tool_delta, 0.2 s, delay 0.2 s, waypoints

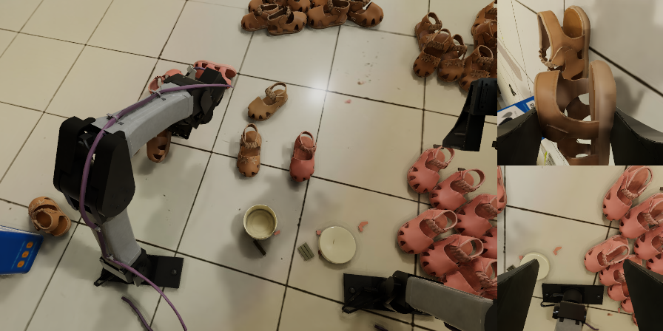R 363 403 185, 1 88 47, 100 2 -7, 86. L -280 611 345, -72 60 35, 61 79 -9, 59. Camera 707, -5 94 34, 100 5 0

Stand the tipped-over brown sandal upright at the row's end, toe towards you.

R500500500499499499501 L498520511505502506493
